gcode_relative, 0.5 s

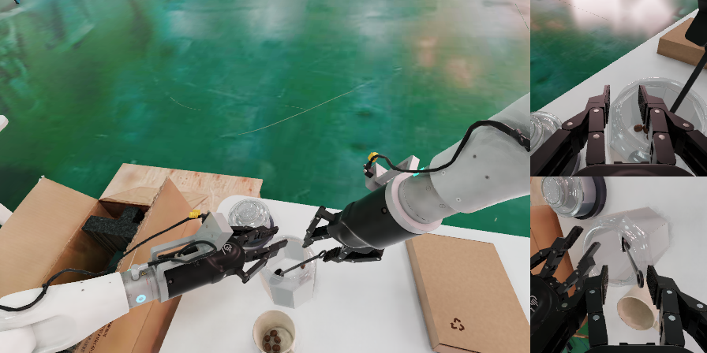R 495 65 191, 11 47 -87, -20 -85 -49, 40. L 527 150 148, 65 -67 -36, -72 -69 -2, 30. Camera 222 36 729, 60 23 -76, 23 -97 -11

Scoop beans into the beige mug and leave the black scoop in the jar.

T1 G91 G1 X-6.3 Y-28.9 Z52.6 A0.0 B0.0 C0.0 S40.5
T2 G91 G1 X-30.3 Y31.2 Z49.5 A0.0 B0.0 C0.0 S29.7
